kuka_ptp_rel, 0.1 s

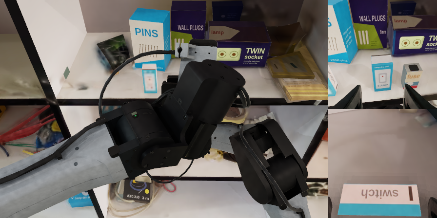R joints 32 140 100 -6 -33 -30, 458 112 21, 20 77 -61, 97 -25 0, 96. L joints -61 92 97 -31 -55 -22, 325 -20 395, 97 -6 -25, -6 -100 1, 42. Camera -80 1 728, 70 7 -71, 7 -100 -3

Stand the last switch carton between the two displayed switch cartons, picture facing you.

R: PTP_REL {A1 -0.04, A2 -0.02, A3 -0.10, A4 -0.01, A5 -0.03, A6 -0.04}
L: GRIP(42.4)
